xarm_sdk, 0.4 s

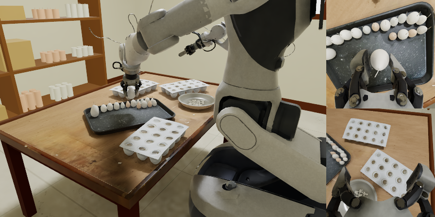R 462 -238 250, 83 13 -54, 16 -99 0, 126. L 538 149 107, 31 -29 -91, -70 -72 -1, 39. Camera -212 1019 509, 50 -77 -39, -84 -54 0
right.set_servo_cartesian([462.5, -237.7, 250.0, 179.7, -57.1, 9.3])
right.set_gripper_position(850)
left.set_servo_cartesian([538.5, 148.7, 106.5, -179.3, -25.1, -44.6])
left.set_gripper_position(265)

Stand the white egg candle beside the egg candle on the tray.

left.set_servo_cartesian([563.4, 205.0, 105.1, -179.9, -25.3, -26.7])
left.set_gripper_position(221)
